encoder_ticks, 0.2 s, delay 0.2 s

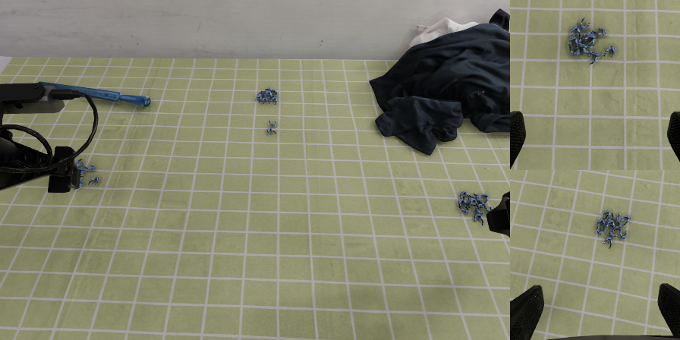R joints -10 75 -44 18 34 -31, 313 -315 119, 51 8 -86, 14 -99 -1, 99. L joints 7 90 -57 -11 31 13, 383 309 116, 51 -1 -86, -3 -100 -1, 99. Camera 11 18 525, 68 0 -73, 0 -100 -1
1933,2905,1543,2257,2435,1697,99,2125,3070,1404,1920,2399,2201,99

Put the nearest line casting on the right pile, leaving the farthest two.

done
